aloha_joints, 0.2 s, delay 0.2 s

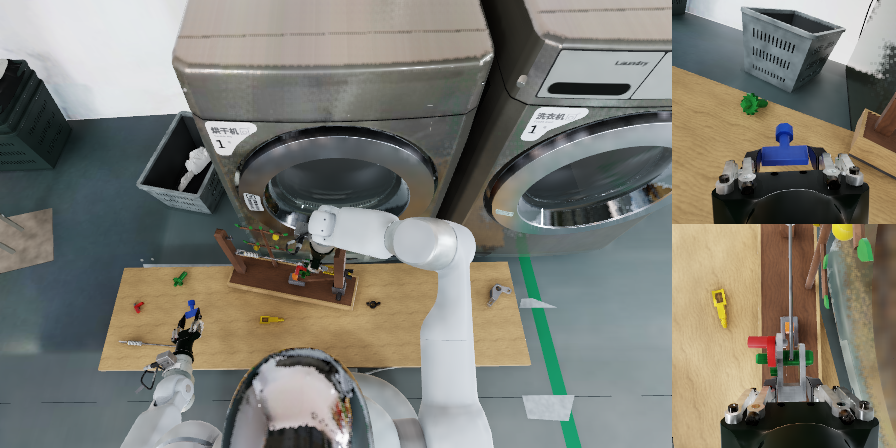R joints 48 88 -112 75 96 -34 -26, 515 42 317, 2 19 -98, 97 -23 -3, 30. L joints 89 -48 -24 -84 -65 -14 -3, 419 467 171, 89 12 -44, 26 -92 29, 52. Camera 41 -41 1491, 47 1 -88, -3 -100 -2
[1.553, -0.837, -0.410, -1.472, -1.129, -0.246, -0.053, 0.54, 0.832, 1.530, -1.963, 1.302, 1.673, -0.600, -0.448, 0.31]

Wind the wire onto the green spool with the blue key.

[1.605, -0.845, -0.464, -1.596, -1.252, -0.140, 0.036, 0.11, 0.832, 1.530, -1.963, 1.302, 1.673, -0.600, -0.448, 0.00]
